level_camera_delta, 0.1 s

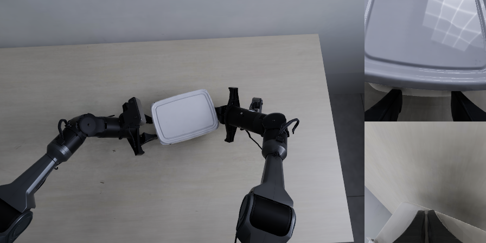R 102 887 245, -63 67 40, -4 48 -88, 4. L -93 876 183, 72 68 11, 30 -17 -94, 50. Camera 950, 0 97 23, 100 0 0

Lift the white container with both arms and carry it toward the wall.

R459469481495487507499 L516456493504501496501
